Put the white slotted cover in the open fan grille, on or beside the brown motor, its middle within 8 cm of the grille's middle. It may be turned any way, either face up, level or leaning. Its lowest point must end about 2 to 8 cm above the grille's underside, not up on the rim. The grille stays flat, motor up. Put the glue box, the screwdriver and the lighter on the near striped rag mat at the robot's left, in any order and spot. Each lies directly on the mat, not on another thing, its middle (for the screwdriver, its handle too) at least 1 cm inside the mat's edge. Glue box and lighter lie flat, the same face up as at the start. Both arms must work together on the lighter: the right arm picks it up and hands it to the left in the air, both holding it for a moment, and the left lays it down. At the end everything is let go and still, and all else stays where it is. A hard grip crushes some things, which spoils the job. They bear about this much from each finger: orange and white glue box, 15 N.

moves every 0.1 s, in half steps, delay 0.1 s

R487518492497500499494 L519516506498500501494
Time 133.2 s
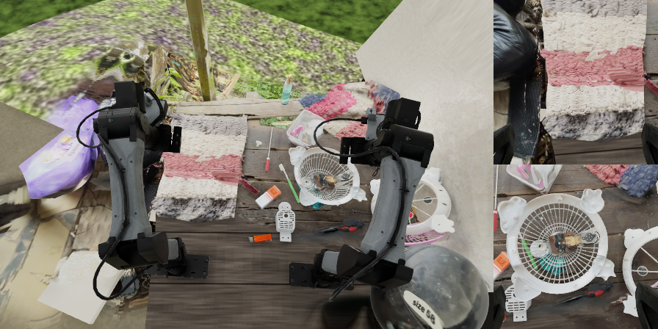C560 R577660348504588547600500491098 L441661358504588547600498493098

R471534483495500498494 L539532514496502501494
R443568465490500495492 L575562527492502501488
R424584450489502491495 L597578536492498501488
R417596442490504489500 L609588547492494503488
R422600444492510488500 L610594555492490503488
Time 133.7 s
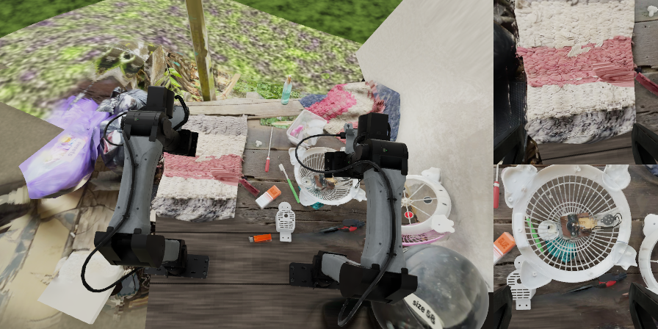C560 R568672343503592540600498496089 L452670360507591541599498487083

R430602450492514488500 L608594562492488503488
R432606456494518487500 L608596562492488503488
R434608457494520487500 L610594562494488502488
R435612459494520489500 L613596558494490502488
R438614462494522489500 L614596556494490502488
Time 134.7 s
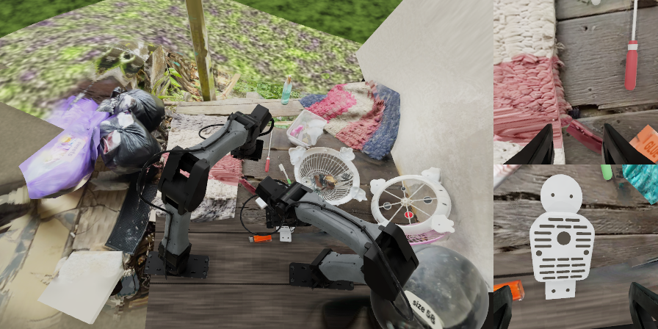C560 R534720322516597518599483500089 L504715380503597522599500484038

R503502503506508498500 L591570538494496502500
R508500499502504495500 L567554523494496502500
R511500496502504493500 L530524507495496504500
R513500495500502494500 L511504502497496503500
R513500495500502494500 L498500494497496503500
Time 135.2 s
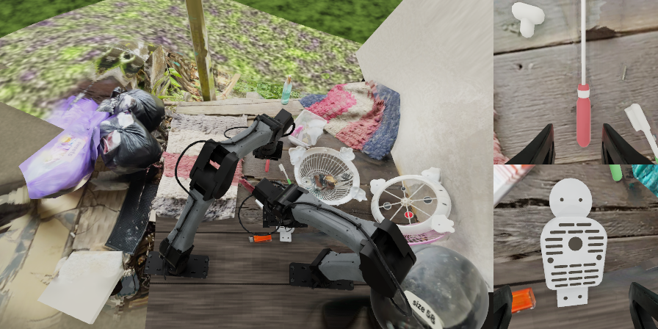C560 R532721323515597520599486496089 L521727388504598521599499485038

R513500494498500494500 L495502491495498504500
R511500494 L494504489496498506500
R509500495 L494504489496498506500
R505500496 L495504491495498504500
L498504494
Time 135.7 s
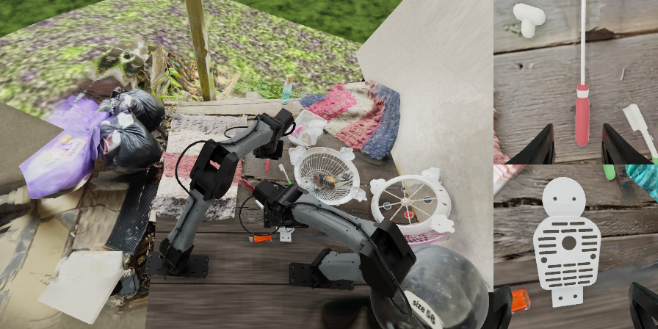C560 R534721322517597520599483496089 L521727387504598520599499486038

L499504498
L499504498
hold
hold
hold
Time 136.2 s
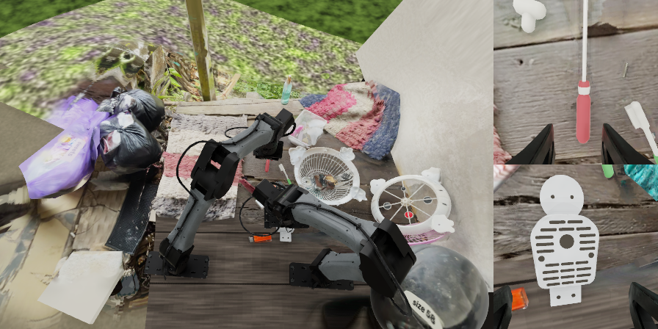C560 R534721322518597519598483496089 L521727387503598519599500487038

hold
R502528506 L506524500
R503556509 L511548496500502500500
R502570512502498499495 L511564496501502502495
R494568519503498503495 L508574497501502502495
R485540524506498506495 L503552503502502499495
R483518525509498508495 L501528508504500499495
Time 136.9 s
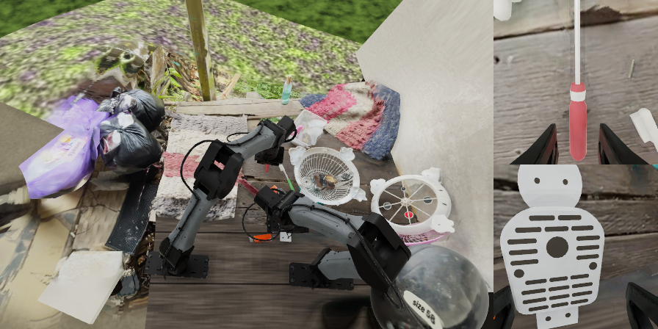C560 R537732321521596516598480496084 L522736385501598517599501485033

R484504520506498506495 L501508508504500499495
R490502514506498504495 L500504506504500499495
R493502511503500503495 L498506505502500499495
R494502508503500501495 L497506503502500499495
R496502506503500501495 L494506502500500500495
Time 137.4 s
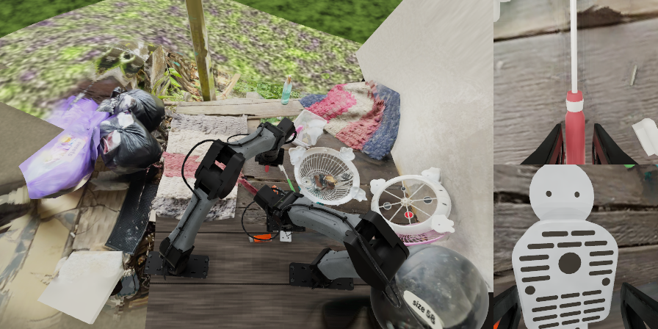C560 R535733323518596519598482496076 L523737386502598518599500485025

R497502503500500500495 L494504500501500502495
R499502503500500500495 L496500501500500500495
R500500500500500500495 L498500501500500500495
R500500500500500500495 L498500501500500500495
R500498500500500500495 L500498500500500500495
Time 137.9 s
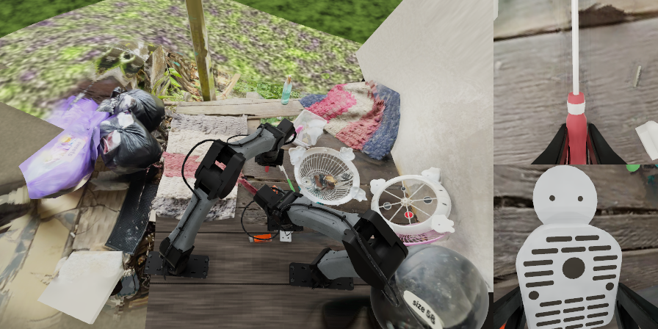C560 R535733324518596520598483496067 L522738386502598519599501485016

R500500500500500500495 L500498500500500500495
R500500500500500500495 L500498500500500500495
R500500500500500500495 L500498500500500500508
R497466497500500500508 L499464496
R494432494 L499432492
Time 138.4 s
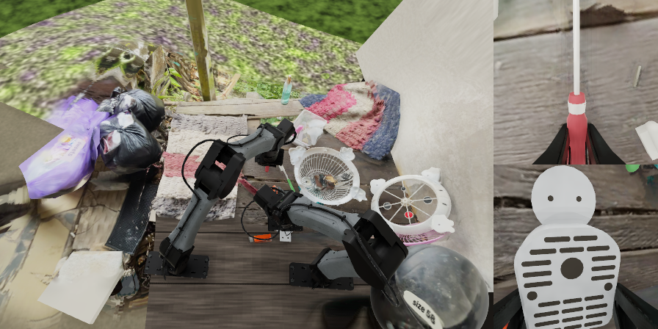C560 R535733323518596520598483496064 L522738386502598519599501485015

R492392494 L500390494
R492368494 L502354499
R502406489 L503372501505500496500
R514452480494502496500 L498408494
R519488476491502492500 L491448486
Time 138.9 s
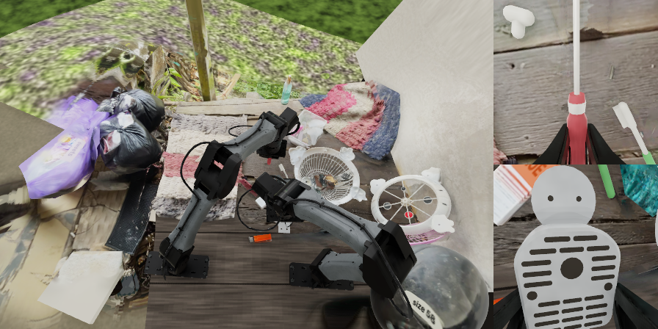C560 R532716325515596523599486496064 L523725387503598519599500485015

R513492483494502496500 L492468490
R505492490 L497468497
R502492493 L502468499
R499492496 L503468503505500496500
R497492499 L503472503505500496500
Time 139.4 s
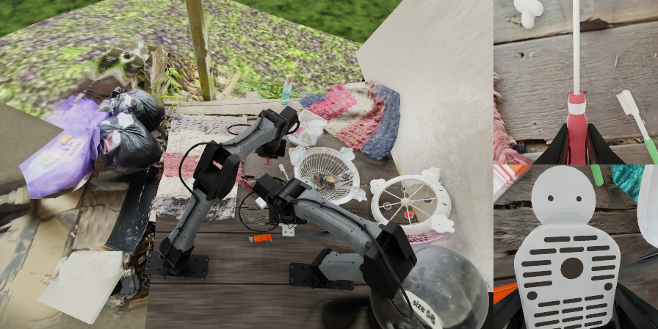C560 R535715323519596519598482497064 L522723385501599517599502485015

R496494499 L503476503505500496500
R494494502 L503484503
R494496502 L503496501
R496498501 L502504499
L502506499
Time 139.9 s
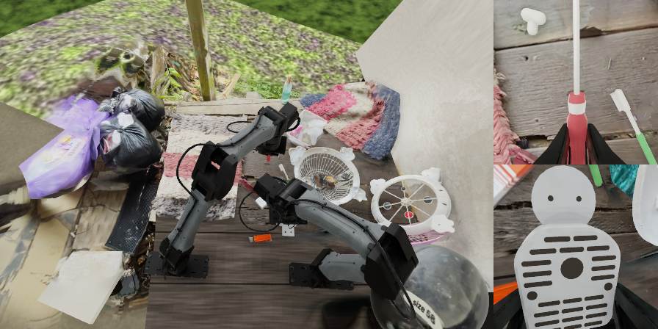C560 R534714323518596520598483496064 L522719386503598520599500485015

L502506499
L502506499
L500506500
L502506499
L500506500
L499506498
L499506498
R500466500500500500504 L473508495498498501504
R500428500 L446510491
R520396521502510506500 L401512483498494501500
R544388536501518510500 L374502491503494497500
R589426562496520508500 L360498499508492493500
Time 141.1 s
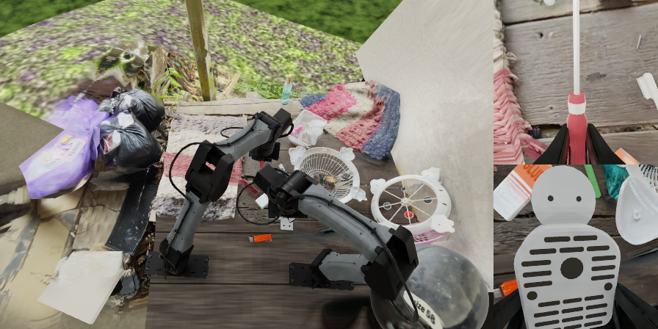C560 R533702326514596522599488492064 L513723380498599515599504487015

R610464580493512504500 L364502505509494490500
R615500594491504505500 L378518502508498491500
R604514606494496506500 L385532497506500492500
R595528617498494513500 L426550500506504494500
R590538627505496515500 L461560505506506494500
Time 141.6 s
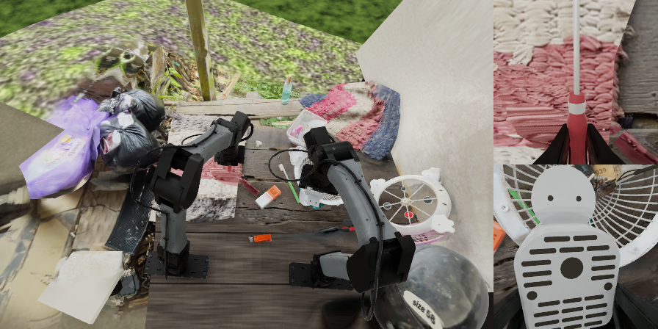C560 R555695340514598516596491473064 L486725378498599516600503496015

R569558607509494514500 L496552512508508493500
R547572587510492511500 L507544514506508492500
R520582557511490507500 L506530513504506492500
R505596534506490504500 L504526507501504496500
R501586521505492502500 L502526499
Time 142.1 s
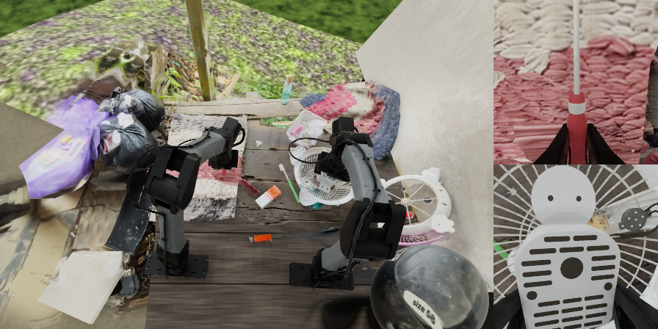C560 R570708357507598517595498469064 L481731379500598521600501495015

R503568520505494502500 L500526494495504498500
R503540522507496502500 L499528492495504498522
R503524520506496500500 L499528492493504498522
R503520514 L497524492494504500514
R504520507 L498514494
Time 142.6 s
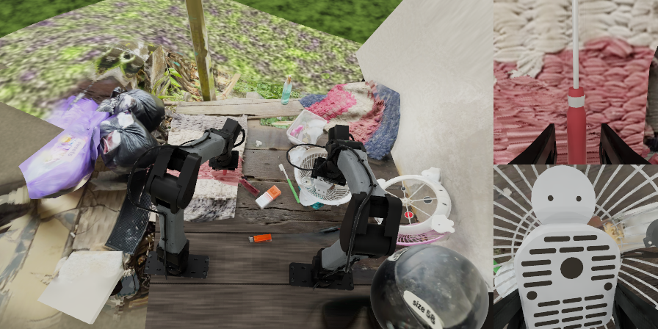C560 R569715359506598519596500471064 L481733379501598520600500494036

R505522502 L497504499
R504522501 L497504497
R502518499 L495472498
R502512499 L497442497
R502512499 L482396491502498499500
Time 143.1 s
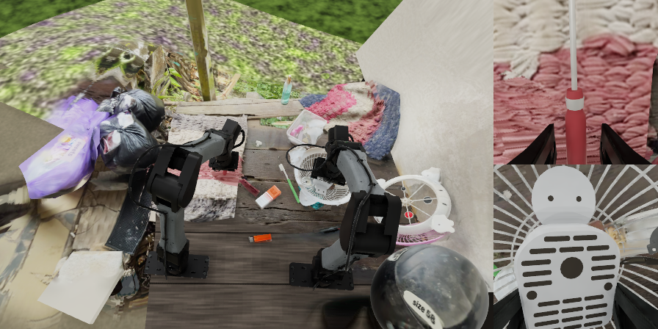C560 R570717359506598519596499472064 L481734378501598519600500492036

R502512499 L470354487506498498500
R502510499 L447332474511498494540
R501510497 L432330462513500494540
R501510497 L431360452507500496540
R501510497 L439384451503502497523
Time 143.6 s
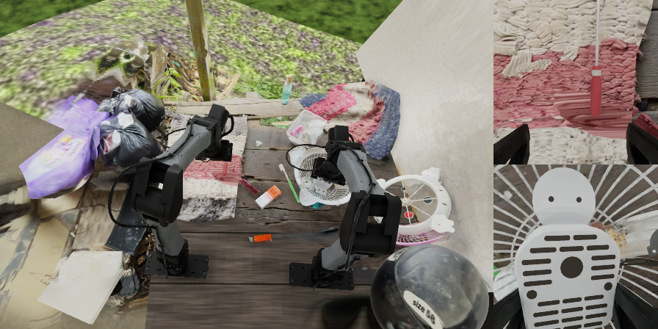C560 R570717359506598520596499473064 L472711376503597524600498495080

R501510497 L466426463500504500513
R501510497 L485454475
R501510497 L499470485
R501510497 L502472493
R501510497 L503472497506502498500
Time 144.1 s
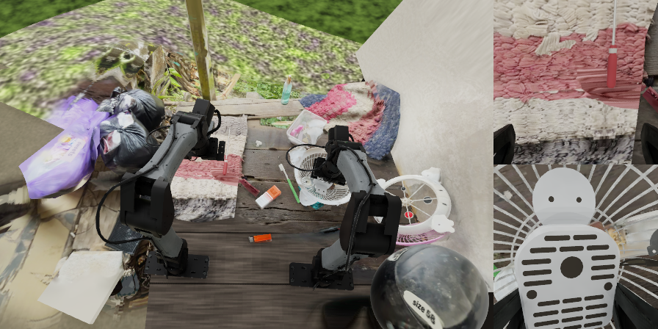C560 R570717360506598520596499473064 L466703371503598522600498495097

R501510497 L504470501506502498500
R501510497 L504472501508502497500
R501510497 L503476501506500498500
R501510497 L502488499
R501510497
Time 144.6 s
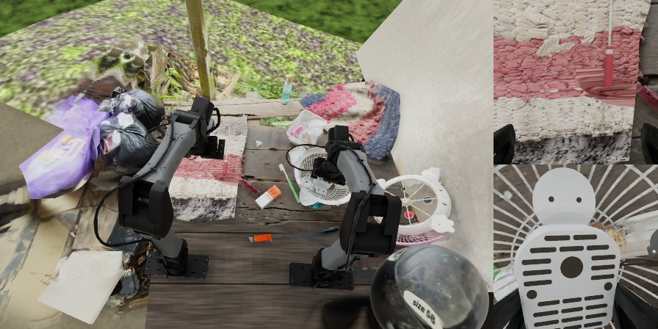C560 R570717360506598520596499473064 L466699371504597524600498494097

R501510497
R501510497
R501510497
R501510497
R501510497
R501510497
R501510497
R501510497
R501510497
R501510497 L525514492504510499494
R501510497 L547526482508520497494
R501510497 L586546468513536494488
R501510497 L615554458518546492488
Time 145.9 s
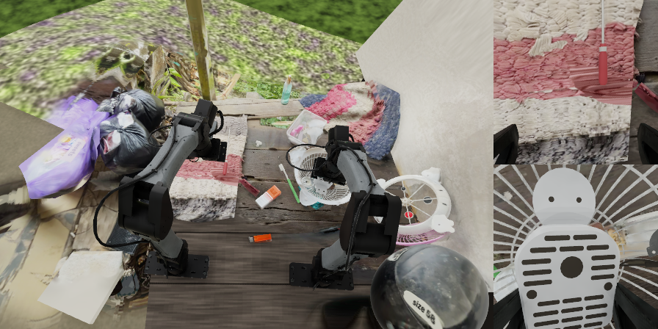C560 R570717360506598520596500473064 L470702369505597524599498488090

R501510497 L631554461526554489488
R501510497 L637552468531556487488
R501510496 L639550473533556484488
R501510496 L640548477535556484488
R501510496 L643546478534556482491
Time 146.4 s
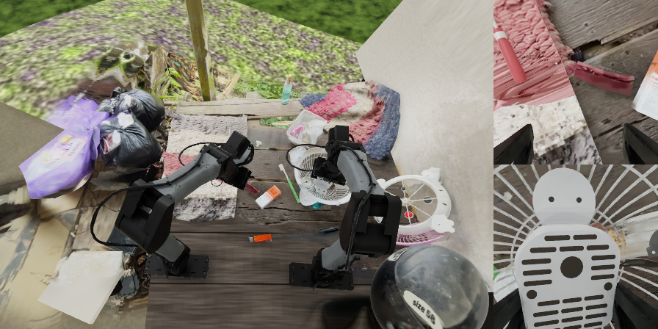C560 R570717360506598520596500473064 L494716356519594528588496454067

R501510496 L643552478532556483495
R501510496 L619548484529546486500
R501510496 L598538490525538487500
R501510496 L562514502519524489500
R501510496 L536502511514512491500
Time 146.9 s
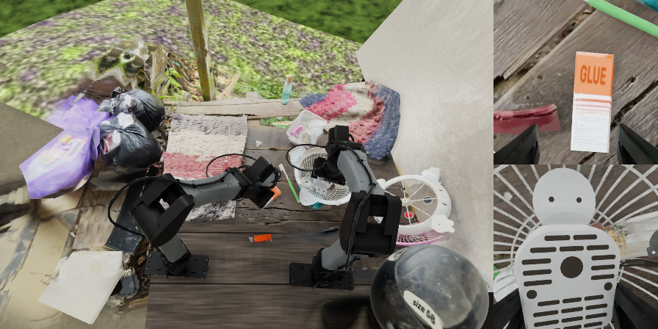C560 R570717360506598520596500473064 L515726349533589530570498429060

R501510496 L517498511511506494500
R501510496 L509502508508504497500
R501510496 L506504504506504498500
R501510496 L503506503
R501510496 L500508500
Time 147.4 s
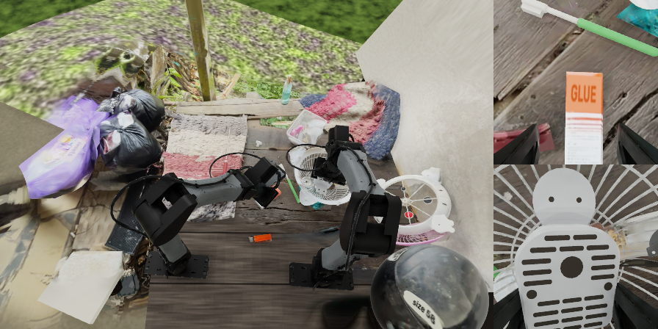C560 R570717360506598520596500473064 L520725350539586533567499426060

R501510496 L499508498
R501510496 L500504500
R501510496
R501510496
R501510496
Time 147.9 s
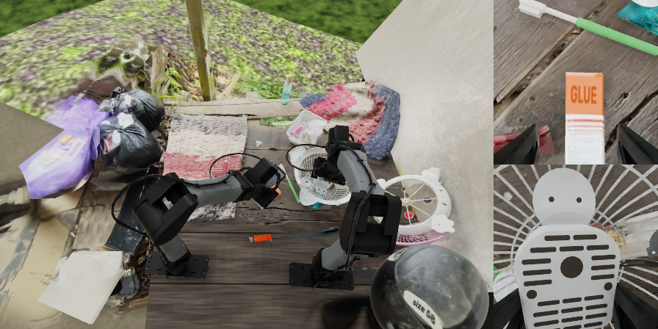C560 R570717360506598520596500473064 L520726350539586534566499425060

R501510496
R501510496496502501514 L513524502
R501510496496502501514 L527548505498502501500
R499506496498500501510 L530564507500502500495
R498492501 L525560511500500500495
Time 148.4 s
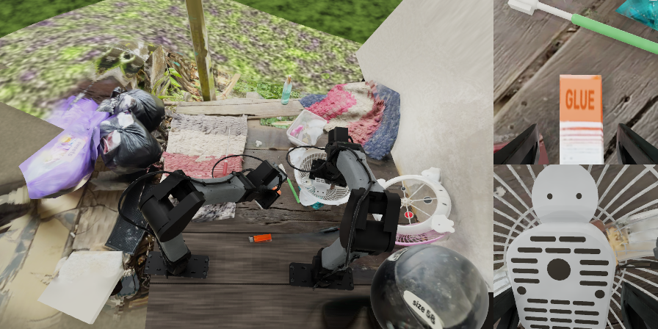C560 R570720359506598517596499472076 L522731350538587532565500424059

R498452505 L519528512504498494495
R499420503 L515504514504498494495
R502370499508498499500 L510492509504498494495
R505336490513494500500 L504496505501498497495
R512322466520488497500 L501498504501498497495
